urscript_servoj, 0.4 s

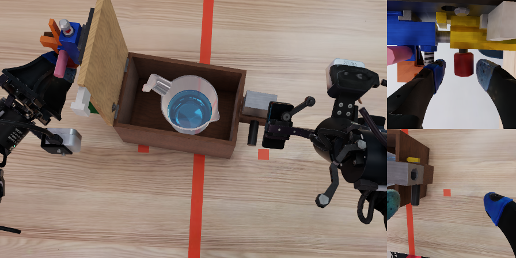R joints 27 52 -45 106 70 -40 -51, 312 -151 165, 44 17 -88, -2 -98 -20, 94. L joints -7 -43 22 69 41 22 -35, 370 195 208, 83 -56 -3, -5 -2 -100, 36. Camera 128 1 819, 24 1 -97, 6 -100 0
servoj([0.4638, 0.9066, -0.7784, 1.8578, 1.2221, -0.6934, -0.8970]) # right
rq_move(2) # right
servoj([-0.1220, -0.7553, 0.3775, 1.2016, 0.7175, 0.3841, -0.6103]) # left
rq_move(159) # left

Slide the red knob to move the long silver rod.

rq_move(0) # right
servoj([-0.1240, -0.7347, 0.3888, 1.1820, 0.7306, 0.3983, -0.6011]) # left
rq_move(160) # left
